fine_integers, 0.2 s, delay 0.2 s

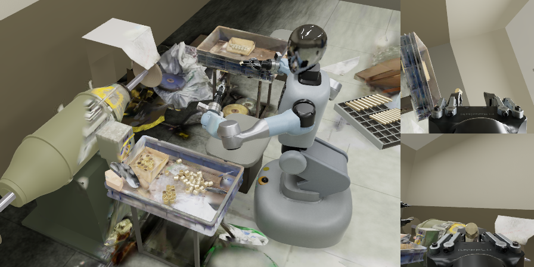R 351 -472 278, 85 47 24, 45 -88 14, 21. L 431 -200 294, -7 -99 15, -28 16 95, 46. Camera 171 1819 1629, 14 -75 -64, -98 -19 0
35103,-47247,27792,-16933,-5724,-22358,2107,43106,-20009,29437,13985,-2520,1837,4554

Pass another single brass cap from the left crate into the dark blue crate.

34310,-59348,25529,-21171,-3276,-20735,1016,44021,-19598,28645,15098,-2485,2894,4996
